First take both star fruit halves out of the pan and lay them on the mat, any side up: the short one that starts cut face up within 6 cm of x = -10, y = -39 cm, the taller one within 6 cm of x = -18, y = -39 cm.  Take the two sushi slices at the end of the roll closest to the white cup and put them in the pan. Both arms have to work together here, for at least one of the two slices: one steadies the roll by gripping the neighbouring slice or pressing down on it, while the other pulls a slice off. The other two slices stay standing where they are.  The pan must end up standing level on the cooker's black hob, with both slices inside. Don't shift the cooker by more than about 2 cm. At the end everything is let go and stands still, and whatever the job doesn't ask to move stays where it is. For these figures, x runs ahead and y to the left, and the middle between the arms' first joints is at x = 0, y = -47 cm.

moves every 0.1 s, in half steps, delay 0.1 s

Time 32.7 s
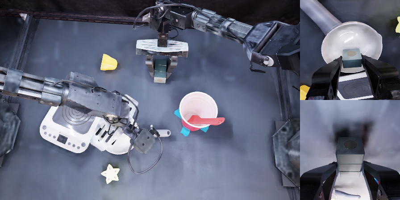C567 R510687348498591458400501507036 L477684303493600504445500416036

hold
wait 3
R500500500500502500520 L500498500500500502526
R500500498500500500520 L500498500500500502526
R498500500500500500517 L502468500500500500522
L504440502500500498505
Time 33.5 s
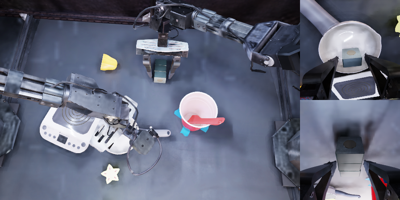C567 R511687348498591458400501507054 L476685303491599504445498416060

L517420511500512496500
L527408522500526494500
R500500504 L541428544500536494500
R500500508 L550448561500538494500
R499502510 L555470573500538494500
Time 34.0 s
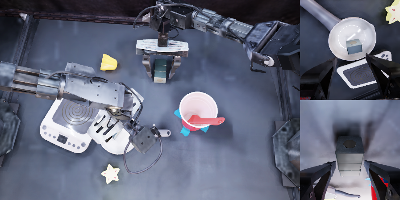C567 R511687348498591458400501507054 L480673306491599505431498427060

R501504514 L555486577500538496500
R503508514 L555494575500540498500
R505512514 L557496575500540498500
R503514514 L557496573500540498500
R503514514 L555496575500540498500
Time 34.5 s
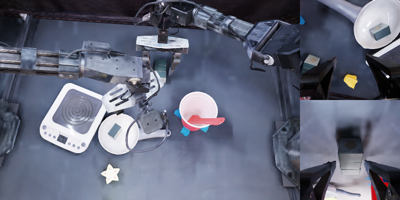C567 R510685350498591458400501507054 L491672321494600507411498453060

R503514514 L555494575500540496500
R503514514 L555494575500540496500
R503512512 L550494569500536498500
R505512512 L544492561500532498500
R505512510 L537492552500526496500
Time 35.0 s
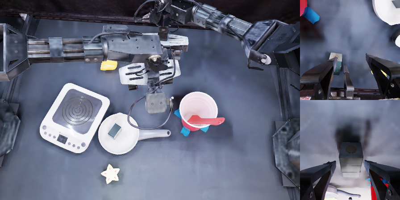C567 R510685352498591458400501507054 L502673335497600508401498484060

R504514508 L524490535500514496500
R502512504 L520488529500512496500
R502514502 L520488527500512498500
R502514504 L520488527500512496500
R502514502 L518488525500510496500
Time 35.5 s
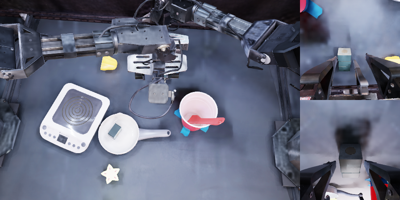C567 R511686353498591458400501507054 L507674341498600508400498498060

R502510502 L515488523500510496500
R502504502 L515486523500508496500
L513486523500508498500
L513486523500508496500
L509486519
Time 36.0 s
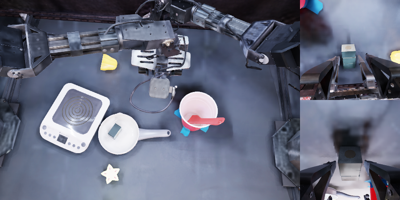C567 R511687353498591458400501507054 L509674344499600508400498505060

L507486514
L507486510
L504486508
L504484508
L504486508
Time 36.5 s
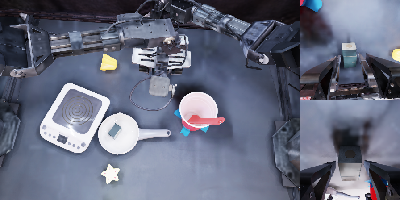C567 R511687353498591458400501507054 L509674345499600508400499506060

L502488506
L502488506
L500490502
L500492500
L500494500
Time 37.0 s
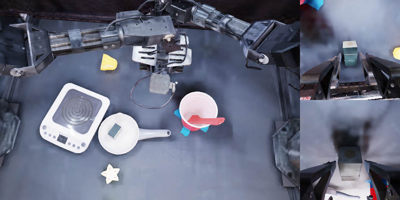C567 R511687353498591458400501507054 L510673346500600508400500506060

L500494500
L500496500
L500496500
L500496500
L500496500
L500496500
L500496500
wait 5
R498500500500500500460 L500520502
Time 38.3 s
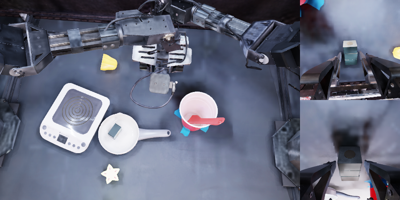C567 R511687353498591458400501507054 L510673346501600508400500506060

R498500500500500500460 L502538504
R500500500500500500460 L500538504
R498500500500500500464 L498540502
R498500502500500502464 L494544504
R498500500500500500464 L494550502498498506500
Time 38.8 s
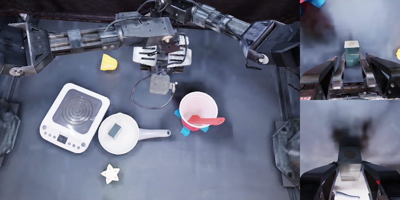C567 R511687353498591458400502507036 L511675347503600509400503506060

L494554502498498506500
L494552500498500506500
L494548500498500506500
L492548500498500506500
L492548500498498506500
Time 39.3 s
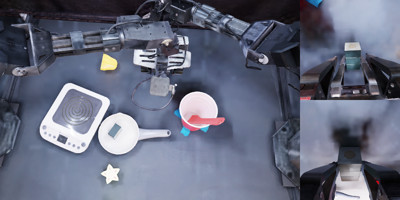C567 R511687353499591458400502507036 L511679347503600508400503506060

L492548500498498506500
L492548500498500506500
L492542500498500506500
L492538498498500508500
L492532498498498508500
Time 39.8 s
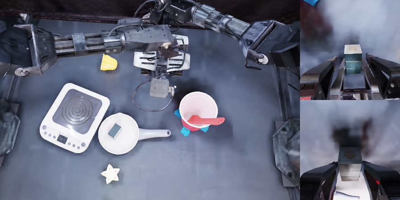C567 R511687353498591458400502507036 L511682348503600508400503506060

L492528498500500506500
L496526498
L496524498
L494524496
L496514496
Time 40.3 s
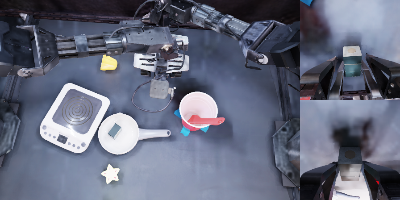C567 R511687353498591458400501507036 L510685348501600509400501506060

L498508496
L500504498
hold
hold
hold
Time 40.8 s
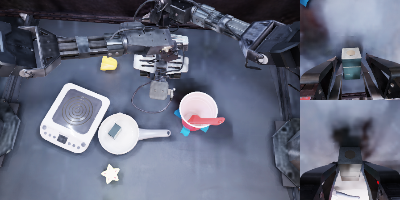C567 R511687353498591458400501507036 L510686348500600508400500506060

hold
L500500500498500500460
L500500500498500500460
L500500498500500500460
L502498502500500500465
L500498502500500500465
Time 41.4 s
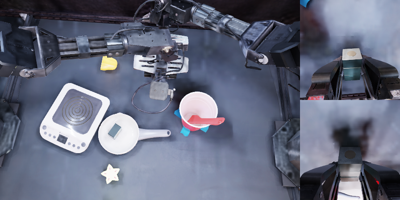C567 R511687353498591458400501507036 L510686348500600508400500506036

L502498502500500500465
L501472488
L501446478
L503422476
L507398480502500494490
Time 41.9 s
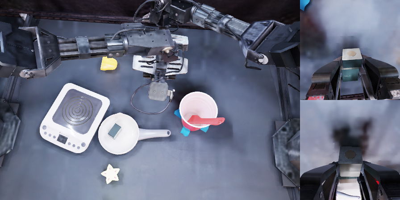C567 R511687353498591458400501507036 L508684345496600507400496506036

L498400470502488492490
L487410459502476492490
L476434441502468494490
L466458428502464496490
L461474424502462498490
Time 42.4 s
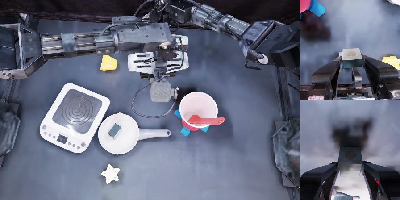C567 R511687353498591458400501507036 L505671338497600507401498489036

L461476424502460496490
L459480426502460496490
L460480428502460496490
L459482426500460496490
L459482426500460496490
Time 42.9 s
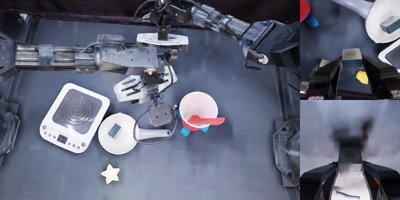C567 R511687353498591458400501507036 L496669321494600507411498455036

L459486426500460498490
L459486424500460498490
L459490426500460498490
L459492426500460498490
L464514438500460498490
